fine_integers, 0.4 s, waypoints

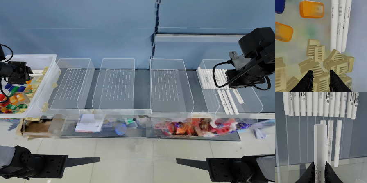R 315 -411 145, 19 -24 -95, 1 -97 25, 12. L 402 565 85, 45 22 -86, 88 4 47, 22. Camera 46 -13 560, 49 2 -87, 2 -100 -1
31489,-41091,14452,28801,459,2811,1232,40227,56509,8454,19194,21223,7181,2201

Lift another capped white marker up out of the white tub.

31568,-47108,13046,27467,647,3272,0,44622,60171,4641,18556,21523,8292,2098
